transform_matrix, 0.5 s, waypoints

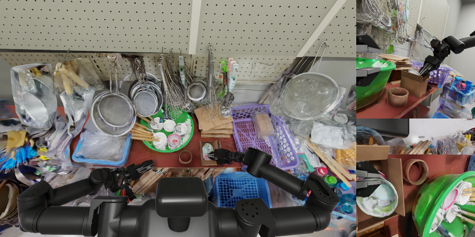R 350 -191 111, 26 62 -74, 96 -12 23, 6. L 270 155 188, 48 -88 -3, -16 -5 -99, 27. Camera 7 10 1172, 49 0 -87, 2 -100 1
right matrix: -0.052 0.964 0.259 0.350 0.778 -0.123 0.616 -0.191 0.626 0.234 -0.744 0.111; gripper: 0.006
left matrix: -0.864 -0.163 0.476 0.270 -0.475 -0.050 -0.879 0.155 0.167 -0.985 -0.035 0.188; gripper: 0.027

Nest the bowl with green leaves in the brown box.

right matrix: -0.059 0.961 0.269 0.352 0.911 -0.058 0.407 -0.192 0.407 0.269 -0.873 0.078; gripper: 0.000
left matrix: -0.864 -0.163 0.477 0.270 -0.476 -0.049 -0.878 0.155 0.166 -0.985 -0.035 0.188; gripper: 0.026
